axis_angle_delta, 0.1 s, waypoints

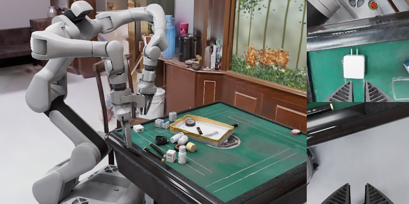R 446 -390 150, 14 -4 -99, 62 -78 11, 22. L 335 58 109, -10 -11 -99, 65 74 -15, 16. Camera 1032 -1661 847, -33 88 -34, 94 35 0

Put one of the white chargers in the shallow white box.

right position: 0.0 0.1 0.0; rotation: -0.63 -0.08 0.77 0.1; gripper: 2.3
left position: -0.7 -0.4 0.1; rotation: -0.76 0.53 -0.38 0.4; gripper: 1.7
